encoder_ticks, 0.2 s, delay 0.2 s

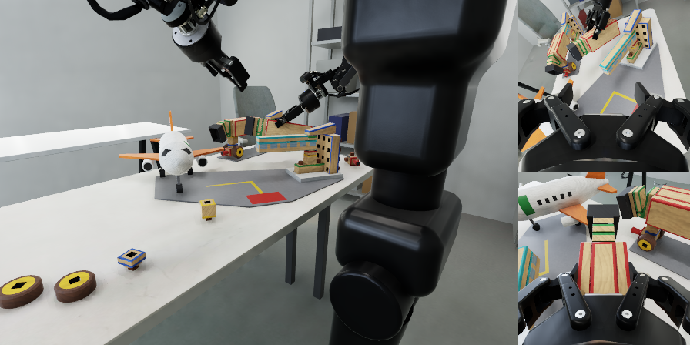R joints 80 -42 -42 64 -67 -18 31, 487 -250 157, 58 57 -58, 64 -76 -11, 64. L joints -111 58 45 -104 111 22 -24, 347 117 303, 26 -82 -52, -92 -5 -39, 82. Camera -131 587 296, 62 -73 -29, -77 -64 0
2955,1572,1567,2776,1283,1845,2406,64,785,2712,2555,870,3307,2297,1777,82

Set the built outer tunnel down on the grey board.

2910,1616,1539,2697,1253,1843,2399,24,785,2712,2555,870,3307,2297,1777,84
